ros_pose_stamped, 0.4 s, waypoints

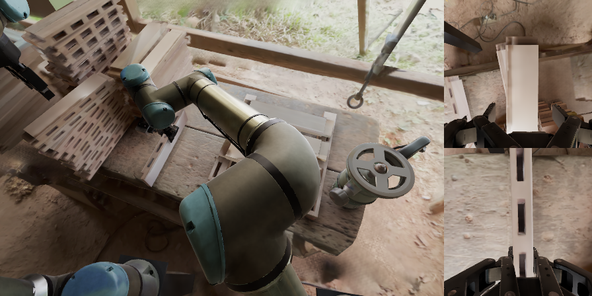R 507 328 72, 0 0 -100, 24 97 0, 28. L 461 627 341, -1 0 -100, 41 91 0, 87. Camera 78 -7 763, 50 14 -86, 15 -99 -7
right_pose: {position: {x: 0.5070, y: 0.3279, z: 0.0721}, orientation: {x: 0.119, y: 0.993, z: 0.002, w: 0.002}}
right_gripper: {position: 0.0278}
left_pose: {position: {x: 0.4613, y: 0.6273, z: 0.3408}, orientation: {x: -0.209, y: -0.978, z: 0.001, w: 0.003}}
left_gripper: {position: 0.0874}

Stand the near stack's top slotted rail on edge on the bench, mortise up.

right_pose: {position: {x: 0.5058, y: 0.3265, z: 0.0631}, orientation: {x: 0.122, y: 0.992, z: 0.000, w: -0.002}}
right_gripper: {position: 0.0002}
left_pose: {position: {x: 0.4620, y: 0.6275, z: 0.3307}, orientation: {x: -0.208, y: -0.978, z: 0.001, w: 0.004}}
left_gripper: {position: 0.0876}
